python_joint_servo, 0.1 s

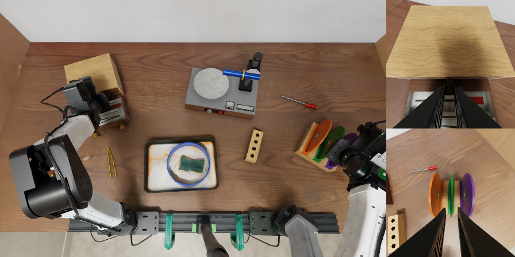R joints -38 58 42 -37 -4 -5, 224 -415 163, 51 -34 -79, -55 -84 1, 21. L joints 18 104 54 5 0 -1, 434 403 74, 67 24 -71, 35 -94 1, 16. Camera 64 35 786, 34 0 -94, 0 -100 0
right.servo_j([-0.667, 1.007, 0.736, -0.648, -0.063, -0.080])
right.gripper.move(0.021)
left.servo_j([0.318, 1.820, 0.946, 0.088, -0.004, -0.019])
left.gripper.move(0.016)

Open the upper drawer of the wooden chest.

right.gripper.move(0.024)
left.servo_j([0.316, 1.799, 0.912, 0.099, -0.006, -0.020])
left.gripper.move(0.005)
